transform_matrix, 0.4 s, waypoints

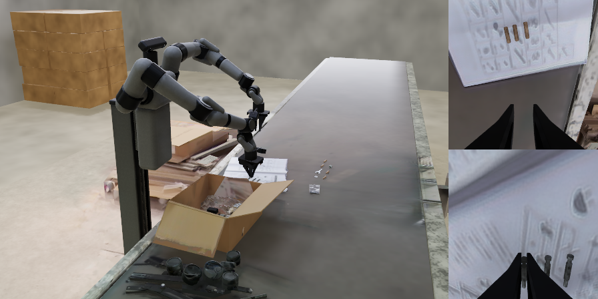R 385 168 21, 2 11 -99, 97 -25 -1, 5. L 350 392 176, 0 0 -100, -100 -2 0, 18. Camera 903 -1660 839, -32 89 -34, 94 34 0
right matrix: 0.253 0.967 0.017 0.385 0.961 -0.253 0.109 0.168 0.110 -0.011 -0.994 0.021; gripper: 0.005
left matrix: 0.018 -1.000 -0.003 0.350 -1.000 -0.018 0.001 0.392 -0.001 0.003 -1.000 0.176; gripper: 0.018

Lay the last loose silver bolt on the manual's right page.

right matrix: 0.242 0.970 0.023 0.387 0.964 -0.243 0.110 0.169 0.112 -0.004 -0.994 0.020; gripper: 0.015
left matrix: 0.019 -1.000 -0.002 0.350 -1.000 -0.019 0.001 0.392 -0.001 0.002 -1.000 0.176; gripper: 0.019
